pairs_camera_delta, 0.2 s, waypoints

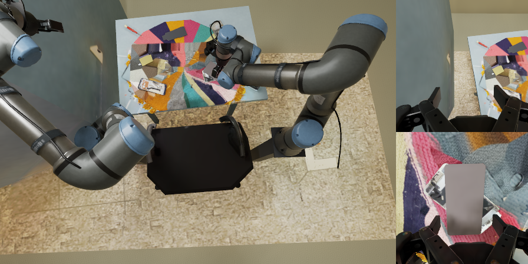R 125 -336 1168, 1 22 98, 59 -79 17, 88. L -550 -379 790, -1 -28 96, 100 -3 0, 87. Camera 1118, -1 -22 -98

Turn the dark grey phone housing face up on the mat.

R: position x=+0 y=+0 z=+0 rotation rx=-0.1 ry=+0.0 rz=+0.0 | L: position x=+16 y=-4 z=+17 rotation rx=-0.6 ry=+3.6 rz=-2.8
